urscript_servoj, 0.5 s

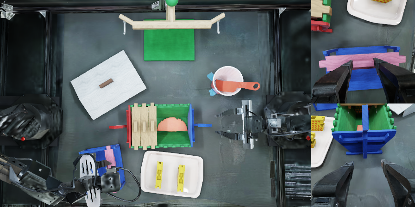R joints 8 -27 83 14 -32 -8, -12 -189 95, -1 90 -43, 100 1 0, 44. L joints -39 -9 36 25 47 -63, -161 170 107, 6 -41 -91, -99 -15 1, 34. Camera 5 0 900, 7 2 -100, -1 -100 -2
servoj([0.1439, -0.4682, 1.4399, 0.2481, -0.5527, -0.1404]) # right
rq_move(79) # right
servoj([-0.6810, -0.1631, 0.6298, 0.4333, 0.8174, -1.1016]) # left
rq_move(119) # left

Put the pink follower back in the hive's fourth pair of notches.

rq_move(76) # right
servoj([-0.6746, -0.2500, 0.4482, 0.3576, 1.0635, -0.9704]) # left
rq_move(255) # left
